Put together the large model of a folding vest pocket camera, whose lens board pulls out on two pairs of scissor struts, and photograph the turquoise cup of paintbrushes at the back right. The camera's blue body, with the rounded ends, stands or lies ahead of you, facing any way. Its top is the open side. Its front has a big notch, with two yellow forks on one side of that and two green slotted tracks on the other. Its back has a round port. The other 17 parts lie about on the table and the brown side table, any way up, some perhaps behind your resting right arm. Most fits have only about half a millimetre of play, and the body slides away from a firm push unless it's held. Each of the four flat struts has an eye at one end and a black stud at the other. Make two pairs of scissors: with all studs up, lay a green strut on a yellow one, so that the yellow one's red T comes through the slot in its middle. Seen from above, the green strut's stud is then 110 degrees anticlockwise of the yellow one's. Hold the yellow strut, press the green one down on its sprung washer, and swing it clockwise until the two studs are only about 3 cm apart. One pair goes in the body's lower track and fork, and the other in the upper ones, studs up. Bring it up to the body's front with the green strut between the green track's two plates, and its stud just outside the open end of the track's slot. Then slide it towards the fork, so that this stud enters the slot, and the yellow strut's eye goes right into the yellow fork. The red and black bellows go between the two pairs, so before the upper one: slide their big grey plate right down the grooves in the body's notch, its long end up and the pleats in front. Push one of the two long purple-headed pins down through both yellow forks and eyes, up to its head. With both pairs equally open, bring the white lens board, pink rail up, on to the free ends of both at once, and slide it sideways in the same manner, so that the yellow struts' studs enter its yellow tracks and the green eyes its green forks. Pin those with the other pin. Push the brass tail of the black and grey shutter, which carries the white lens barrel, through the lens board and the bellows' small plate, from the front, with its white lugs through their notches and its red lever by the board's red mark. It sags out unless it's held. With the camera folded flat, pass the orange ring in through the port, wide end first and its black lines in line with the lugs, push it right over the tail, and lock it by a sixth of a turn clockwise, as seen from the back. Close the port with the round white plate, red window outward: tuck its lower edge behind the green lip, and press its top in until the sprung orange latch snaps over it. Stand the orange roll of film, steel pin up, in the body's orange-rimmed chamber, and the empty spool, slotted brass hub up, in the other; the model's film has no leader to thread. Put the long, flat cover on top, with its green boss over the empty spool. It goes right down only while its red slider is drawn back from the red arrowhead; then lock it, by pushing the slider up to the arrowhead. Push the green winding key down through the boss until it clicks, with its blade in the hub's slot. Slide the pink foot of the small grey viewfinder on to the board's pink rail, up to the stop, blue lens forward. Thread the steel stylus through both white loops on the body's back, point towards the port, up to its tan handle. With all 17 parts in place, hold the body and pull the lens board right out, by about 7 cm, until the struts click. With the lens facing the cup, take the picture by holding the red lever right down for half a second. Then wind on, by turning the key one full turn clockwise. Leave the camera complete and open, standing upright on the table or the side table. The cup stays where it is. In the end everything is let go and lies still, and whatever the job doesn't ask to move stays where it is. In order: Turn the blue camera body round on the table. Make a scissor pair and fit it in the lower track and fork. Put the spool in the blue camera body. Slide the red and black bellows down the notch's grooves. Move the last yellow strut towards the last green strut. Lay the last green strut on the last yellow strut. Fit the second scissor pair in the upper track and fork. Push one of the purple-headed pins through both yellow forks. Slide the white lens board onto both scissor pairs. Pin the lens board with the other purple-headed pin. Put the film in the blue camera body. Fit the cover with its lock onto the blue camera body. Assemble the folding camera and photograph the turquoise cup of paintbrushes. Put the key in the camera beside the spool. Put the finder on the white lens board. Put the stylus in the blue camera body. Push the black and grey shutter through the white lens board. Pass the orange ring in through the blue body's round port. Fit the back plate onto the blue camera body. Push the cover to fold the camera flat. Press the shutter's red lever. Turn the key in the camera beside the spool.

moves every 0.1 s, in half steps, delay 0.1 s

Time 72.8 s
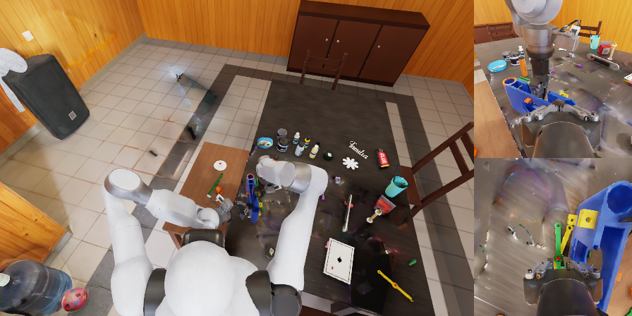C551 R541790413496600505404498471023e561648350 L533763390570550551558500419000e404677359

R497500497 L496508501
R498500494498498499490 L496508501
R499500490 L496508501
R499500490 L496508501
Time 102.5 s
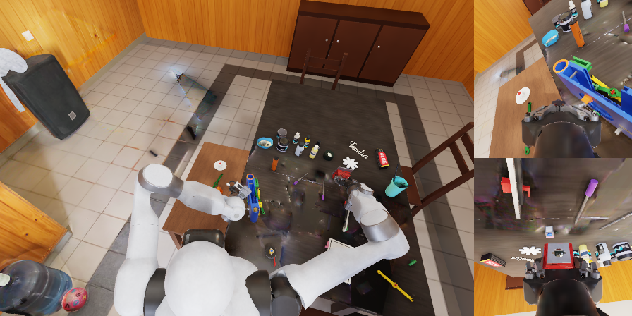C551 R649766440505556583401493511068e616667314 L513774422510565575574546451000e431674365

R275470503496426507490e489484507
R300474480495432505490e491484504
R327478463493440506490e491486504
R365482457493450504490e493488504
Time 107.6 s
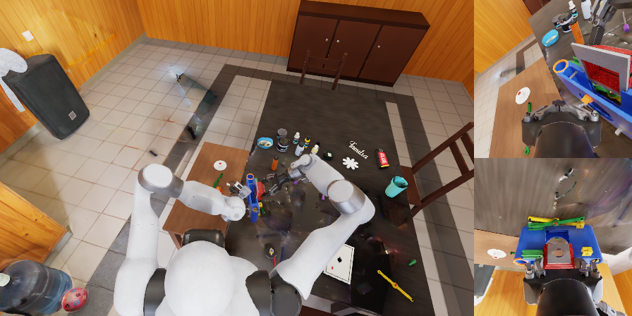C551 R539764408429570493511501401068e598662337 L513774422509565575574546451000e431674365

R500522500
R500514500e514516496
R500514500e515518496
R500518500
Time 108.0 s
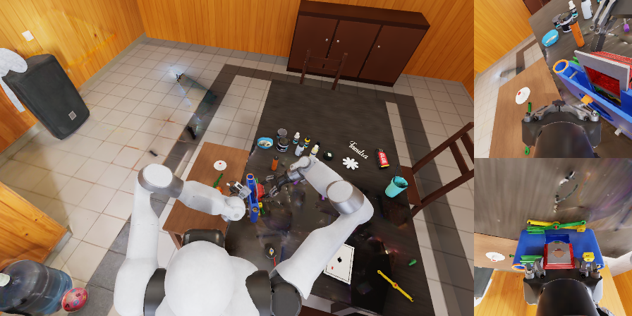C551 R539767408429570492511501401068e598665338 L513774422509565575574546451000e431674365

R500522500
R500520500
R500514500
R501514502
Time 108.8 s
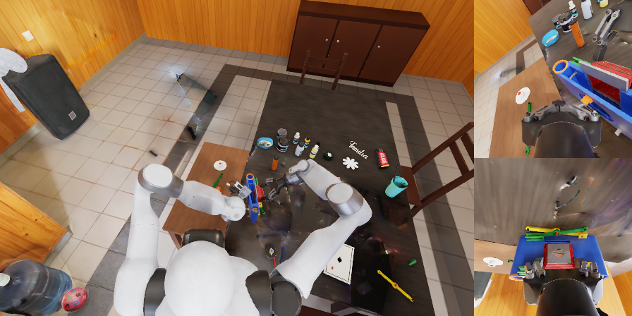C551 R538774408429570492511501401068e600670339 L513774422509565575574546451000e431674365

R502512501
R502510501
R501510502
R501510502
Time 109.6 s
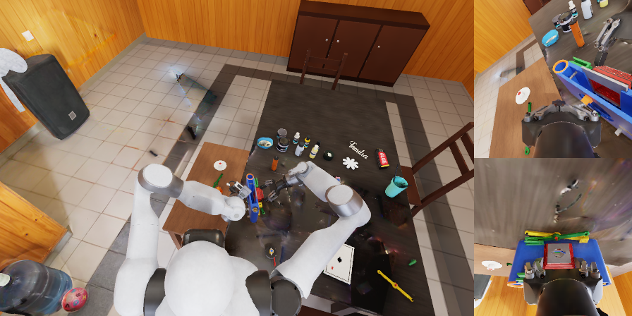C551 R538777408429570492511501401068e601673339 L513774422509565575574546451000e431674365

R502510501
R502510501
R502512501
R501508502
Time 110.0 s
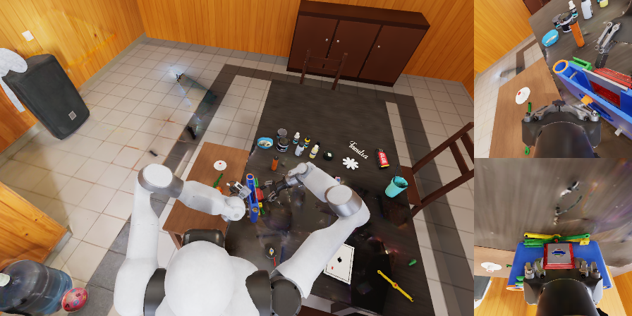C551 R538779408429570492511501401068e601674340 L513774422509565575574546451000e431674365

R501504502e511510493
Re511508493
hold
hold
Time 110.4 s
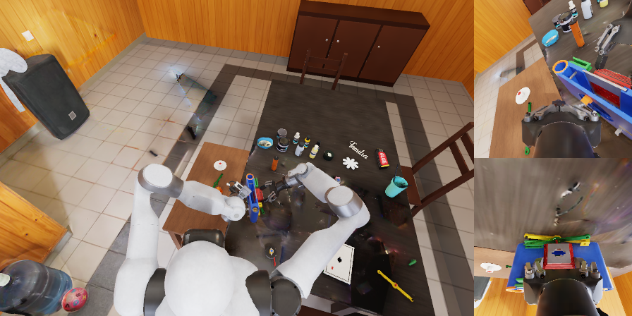C551 R538780408429570492512501401068e602676340 L513774422509565575574546451000e431674365

hold
R502500499500500500514
R500498500500500500514
R500498500500500500513
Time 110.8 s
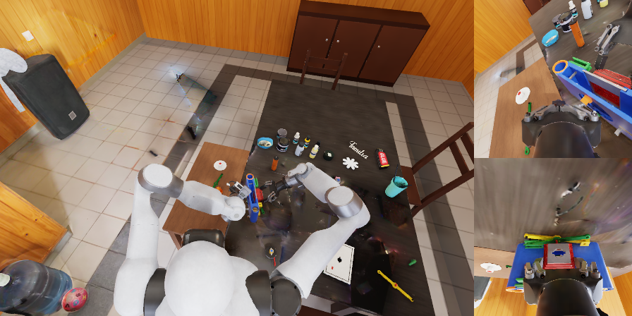C551 R538780409429570492511501401072e602676339 L513774422509565575574546451000e431674365

hold
R525476502
R550452503
R540460512
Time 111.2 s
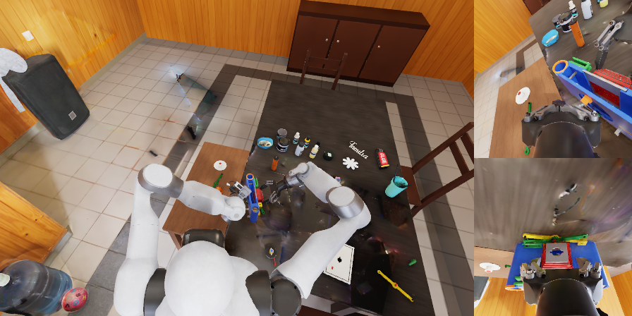C551 R541777408429570491512500401081e603675339 L513774422509565575574546451000e431674365

R514486507
hold
hold
R514510492497500495500e497496503
R558532478489500480500e487488507
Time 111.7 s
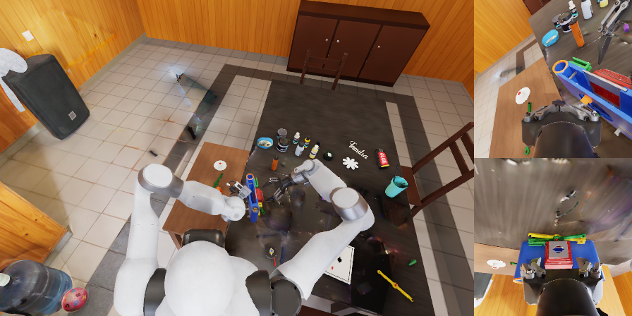C551 R545774409429570492511501401081e603674337 L513774422509565575574546451000e431674365

R617552459478500462500e475476517
R674552446469502446500e462464522
R717528437464504435500e454456522
R737488435465508431500e451452519
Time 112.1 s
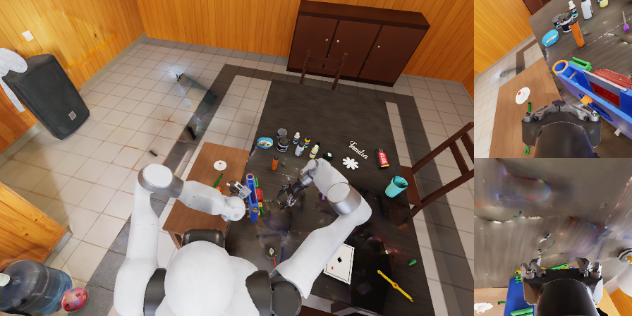C551 R571783399452585478508479403081e598669340 L513774422509565575574546451000e431674365

R734450438470514432500e452450515
R706422443473514439500e455454510
R660416456481512451500e465464507
R597438474490510470500e478476504
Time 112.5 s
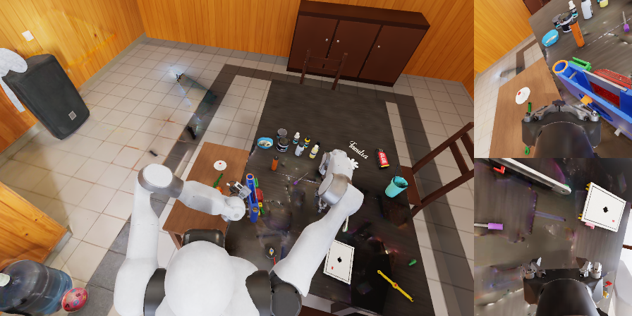C551 R614773386490591460487459410081e590660343 L513774422509565575574546451000e431674365

R541472489496504486500e490490501
R510494497
hold
hold
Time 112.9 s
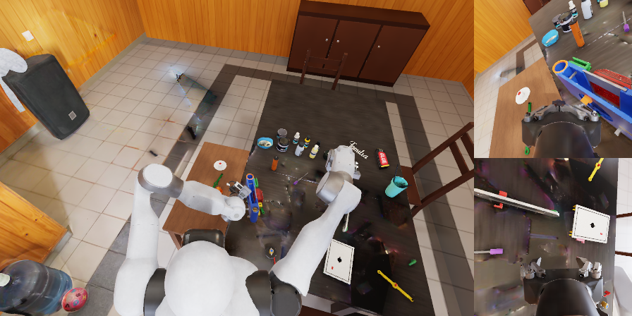C551 R623767383497591458480458411081e587657343 L513774422509565575574546451000e431674365

hold
R509504496500502500500e502500499
R533512483503506497500e509498494
R565526464508510492500e517496485
R595536438510516489500e523492477
R615542412509522487500e528494472
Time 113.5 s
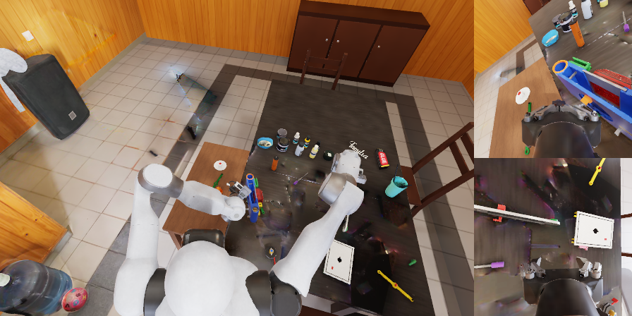C551 R632770380499593462474464411081e589657341 L513774422509565575574546451000e431674365

R632546389510526485500e533496467
R635544367512528484500e535494462
R633540347512530482500e535494460
R625536332512532482500e535496460
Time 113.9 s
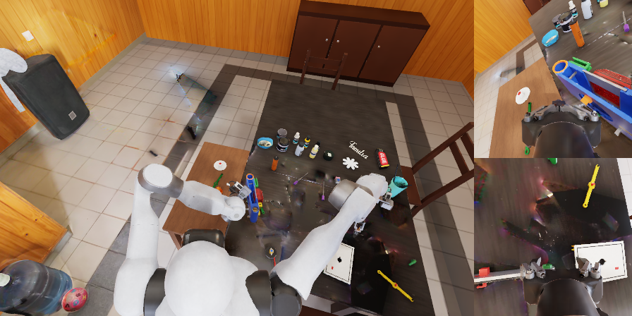C551 R659779358504596472454477414081e596656335 L513774422509565575574546451000e431674365

R612530328512532482500e533498460
R595520328509530481500e530498463
R576514339508526481500e524500467
R554508362505522486500e521500472
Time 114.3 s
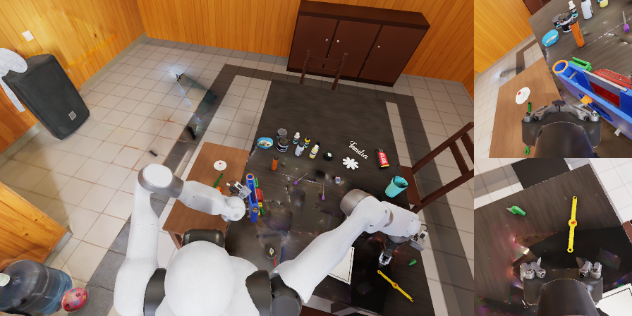C551 R682785326513597479435492424081e602655327 L513774422509565575574546451000e431674365

R535506391504518491500e517502479
R521502437502510493500e509502487
R505502474e503500495
R499500496
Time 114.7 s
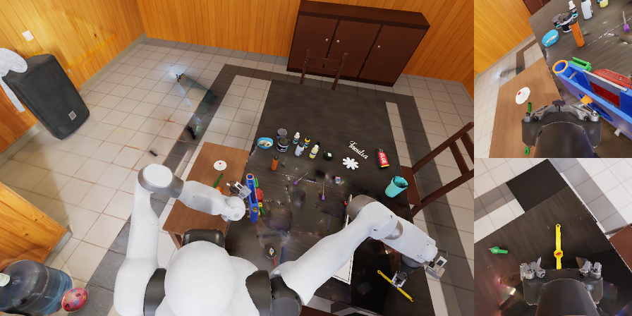C551 R689785307518596479427499431081e605655323 L513774422509565575574546451000e431674365

hold
hold
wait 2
R499506498500500500460
R501512498500500500460
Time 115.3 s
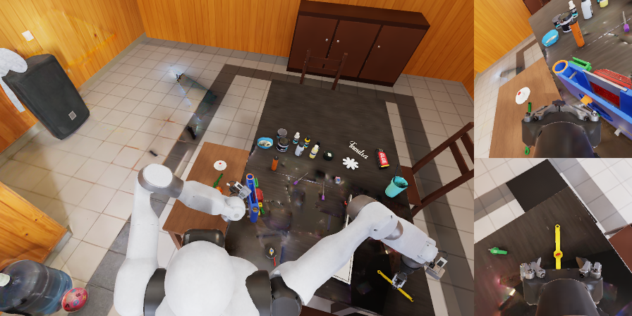C551 R689785307518596480427499431076e605656323 L513774422509565575574546451000e431674365

R501516496501500502461
R503514495500500500481
R504508499500500500492
R502508499
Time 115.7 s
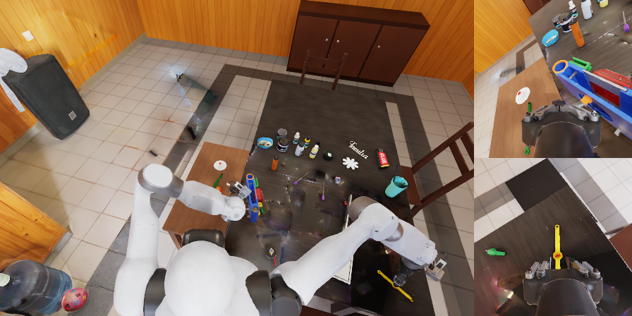C551 R689788306518596480427499432034e606657323 L513774422509565575574546451000e431674365

R502510499
R502510499
R504510499
R504510499
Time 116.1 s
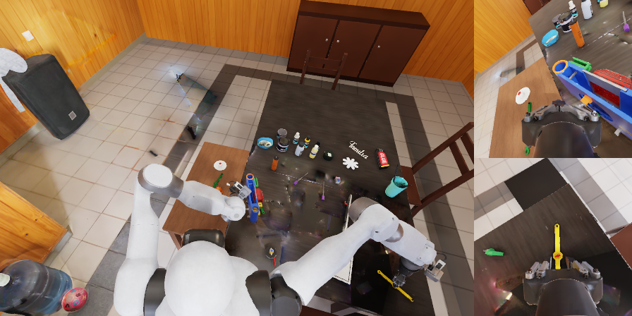C551 R689789306517596480427499432033e607658323 L513774422509565575574546451000e431674365

R504510499
R504510499
R503510497
R504510499
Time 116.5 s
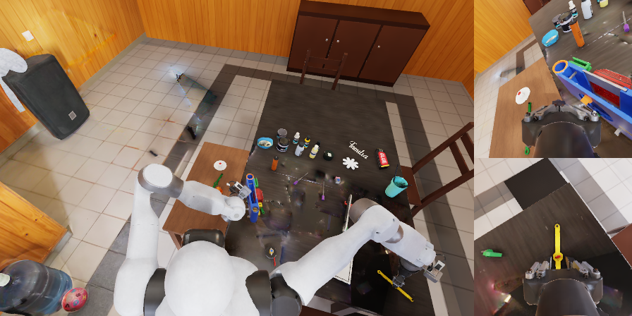C551 R689791306517596480427499432033e607659322 L513774422509565575574546451000e431674365

R504510499
R504508499
R502504499
hold
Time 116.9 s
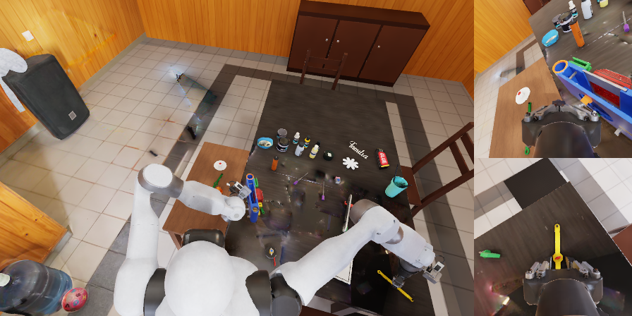C551 R690793305517596480427499432033e608660322 L513774422509565575574546451000e431674365

hold
hold
R502502501500500500467
R502502499500500500467
R500500500500500500478
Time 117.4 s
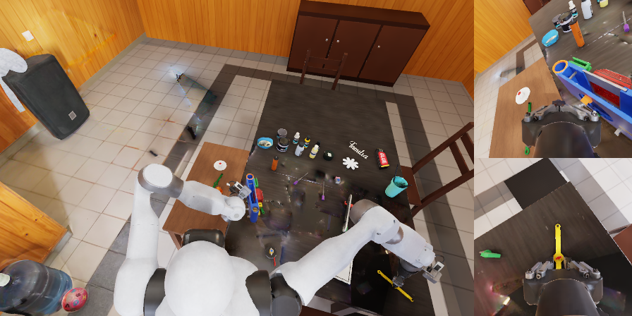C551 R690793305517596480427499432023e608660322 L513774422509565575574546451000e431673365

R499500498500500500479
R499500498500500500479
hold
L484494508e487492497
L439480527501496502500e458474488
L378460547501488504500e420450471
L328442554499484504500e386432453
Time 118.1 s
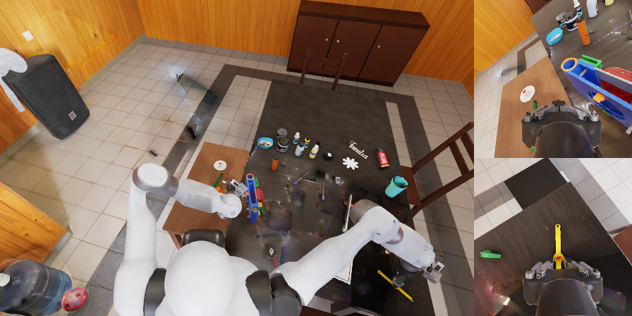C551 R690793305517596480427499432023e608660322 L505771426508565576575546453000e424670363

L296432543499480502500e363426429
L284428522495476497500e351430405
L297436492491478490500e350444387
L324446468492480484500e358464376
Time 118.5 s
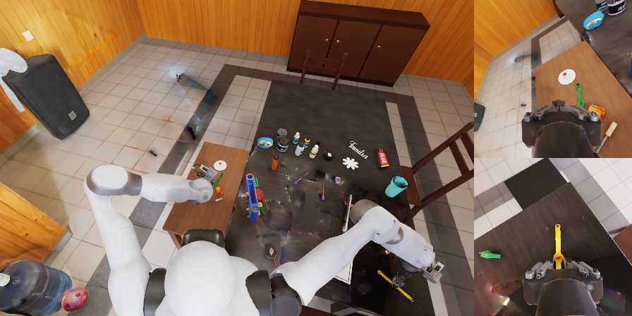C551 R690793305517596480427499432023e608660322 L465758433497567574582544463000e398658348

L361462452492482479500e377486377
L403474445492488477500e401502392
L440484452493492481500e428510414
L469492469495496489500e460510449
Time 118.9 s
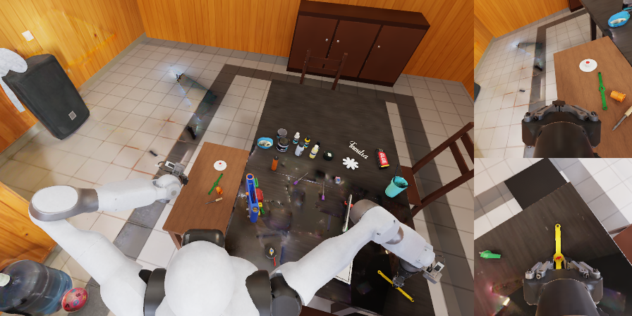C551 R690793305517596480427499432023e608660322 L439750425500572570591529471000e375654326

L492500484e484504479
L500502494
L501502496
hold
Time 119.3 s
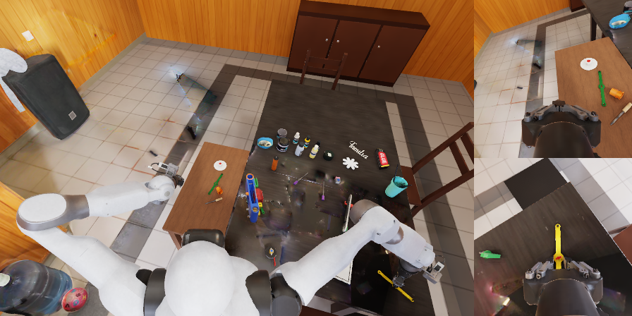C551 R690793305517596480427499432023e608659322 L436750422501573568592525471000e371656321

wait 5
R499458502
R497416505
R500392515
R490396517
R492438510
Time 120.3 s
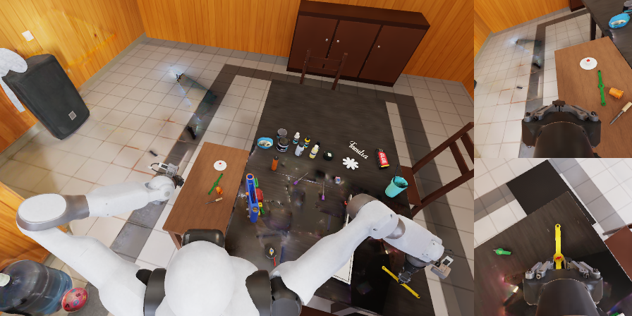C551 R688777307517596480427498431023e603652322 L436750422501573568592525471000e371655321

R499480502e493484489
R498502494e503496489
hold
hold
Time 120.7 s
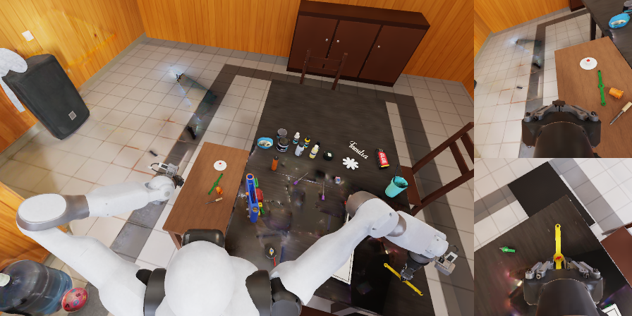C551 R688772308517596480427499431023e600647322 L436750422501573568592525471000e371655321

R501502518504500499490e498498501
R492508570515498500490e494496502
R477510647530494503490e489492505
R457504720544488503490e482488509
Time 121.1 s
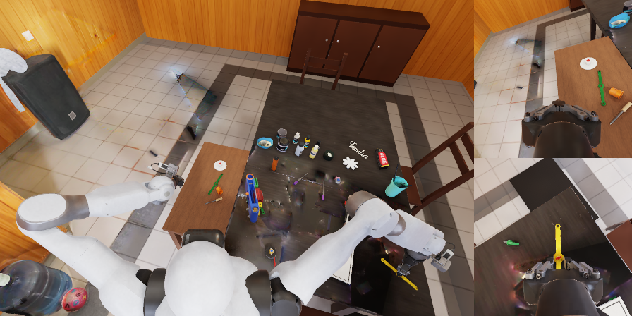C551 R686773317517598487427503431023e599647322 L436750422501573568592525471000e371655321

R431488779555486506490e478484510
R396466819565486512490e474482511
R430470698539490506490e483488507
R408448706542490510490e481488507
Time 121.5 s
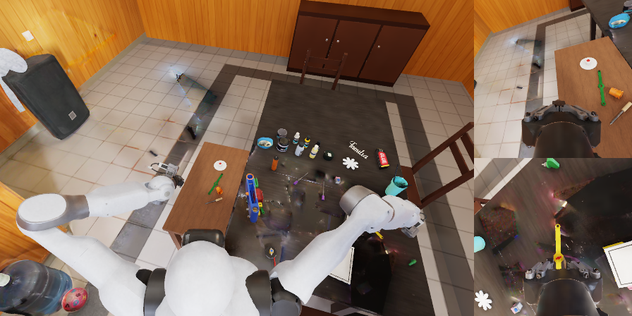C551 R672771371511596525432526431023e595644324 L436750422501573568592525471000e371655321

R355412780561492519490e478486510
R382424713545490513490e480488509
R368404696544490517490e479488508
R314360737560490530490e478488510
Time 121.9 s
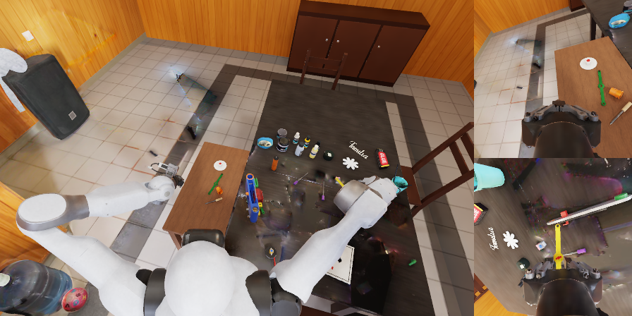C551 R649757415500583556432541439023e591641326 L436750422501573568592525471000e371655321

R352386678542488520490e478488510
R349376648539490523490e479488508
R306336667549494537490e477488508
R343370620535490524490e477488506
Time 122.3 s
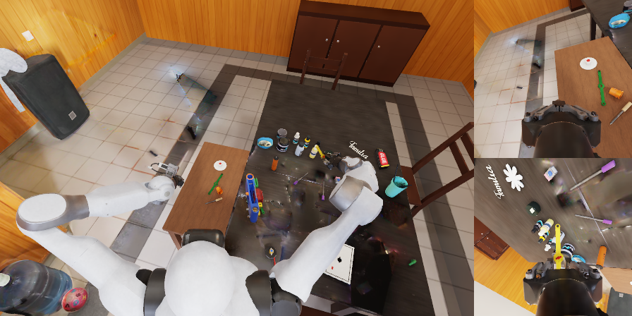C551 R609725458480553583425546453023e587639327 L436750422501573568592525471000e371655321

R354372590529490523490e481490505
R339348594534494536490e481492507
R301318594539488537490e472486510
R340352561529490532490e477490506
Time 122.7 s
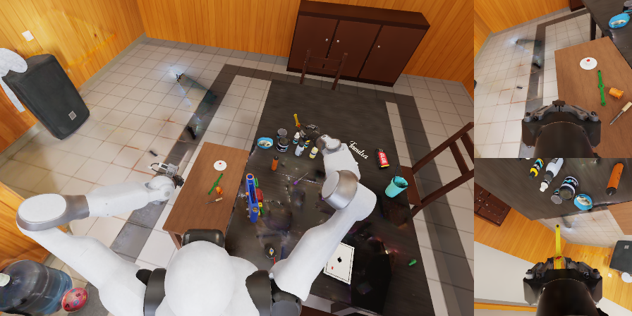C551 R581700474468530590419540458023e582637329 L436750422501573568592525471000e371655321

R387390536519492524490e485492504
R432432518510496516490e490496503
R475470507506498507490e498498499
R494494502
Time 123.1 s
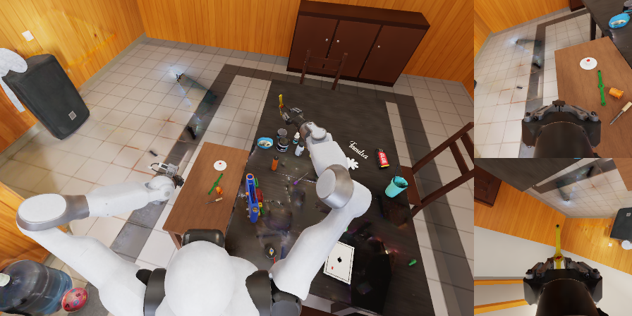C551 R561681481461514591415532458023e579636330 L436750422501573568592525471000e371655321

hold
hold
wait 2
R501498502498502501490e498498499
R496502509497506505490e497500503
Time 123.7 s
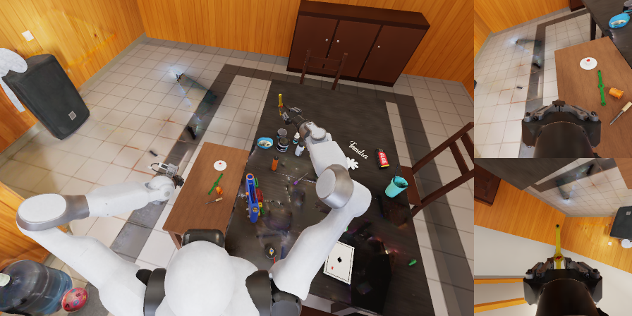C551 R561681481460514591415532458023e579636330 L436750422501573568592525471000e371655321

R491504521497510511490e494504510
R482518527494514518490e491510519
R480532534492520523490e490514523
R474548536486524526490e487516528
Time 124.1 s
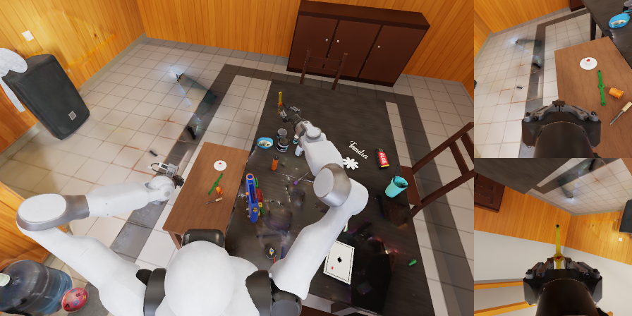C551 R560682486468512594409523466023e578638332 L436750422501573568592525471000e371655321

R467568531481526530490e486520533
R461590525477528531490e484524535
R452614515469530533490e483528538
R442638499461530533490e482532540
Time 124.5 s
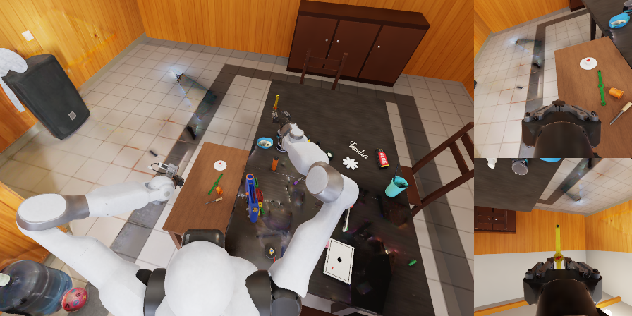C551 R556696492486520597401498486023e576642338 L436750422501573568592525471000e371655321

R428654478456528530490e480534541
R415672452449526528490e480536541
R398684426443524525490e478540541
R384684396438520523490e477542539
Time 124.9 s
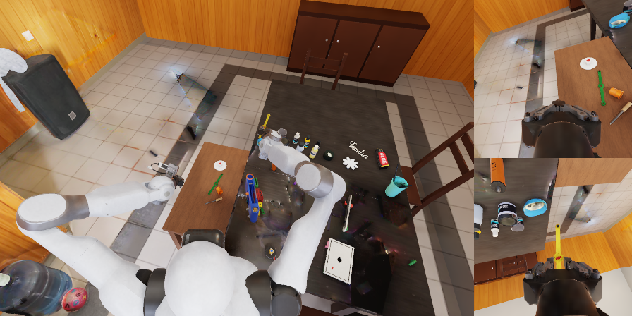C551 R543728486500549587404476513023e572649346 L436750422501573568592525471000e371655321

R372676368435514519490e479544537
R366660345432506516490e480544534
R365638325431500512490e480546534
R368610314432496508490e479546530
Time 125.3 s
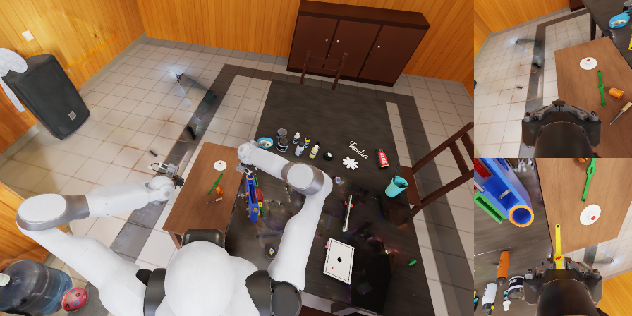C551 R520763458499584554410477536023e568657354 L436750422501573568592525471000e371655321

R375584308436490507490e479546528
R386556313439484506490e482542525
R403534321445482504490e483540521
R416514338452480505490e484538519
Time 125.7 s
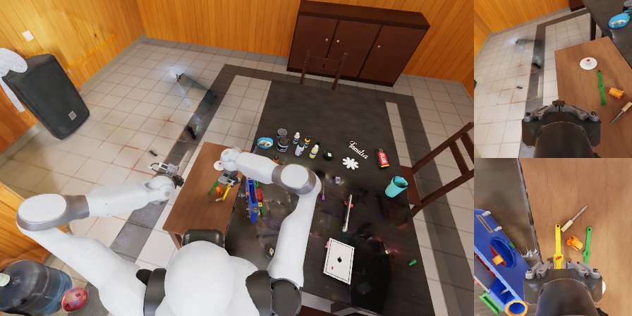C551 R497778419494599511408490538023e564666359 L436750422501573568592525471000e371655321

R433502356457480503490e486534516
R450494381466480503490e487530514
R460490405472482503490e489524511
R473490430480486501490e492518508
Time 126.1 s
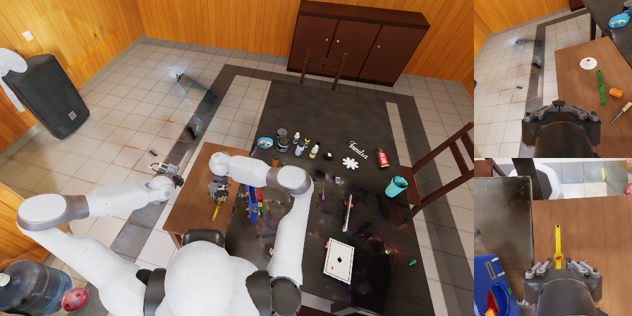C551 R485778392493598482404498528023e562672362 L436750422501573568592525471000e371655321

R483494461488492501490e493510504
R493496483496496501490e499504502
R498498494
R499500496
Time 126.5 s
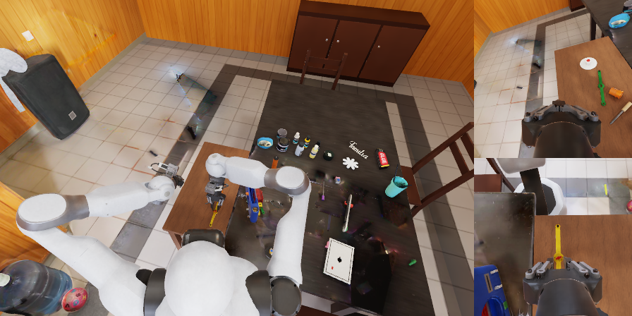C551 R482777385493597475403499523023e561674363 L436750422501573568592525471000e371655321

hold
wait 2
R501510498
R501520498
R499524496
